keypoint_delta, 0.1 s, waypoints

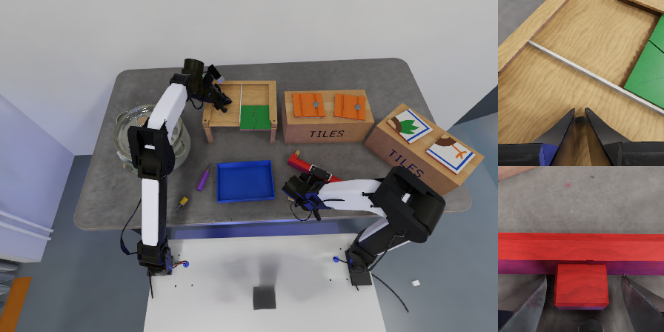R 233 843 380, 40 66 63, 84 0 -54, 61. L -92 728 666, 60 71 36, 52 0 -86, 8. Camera 862, -2 88 47, 100 2 0

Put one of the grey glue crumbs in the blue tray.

R500500499496498503504499499 L474470486496500507504500493
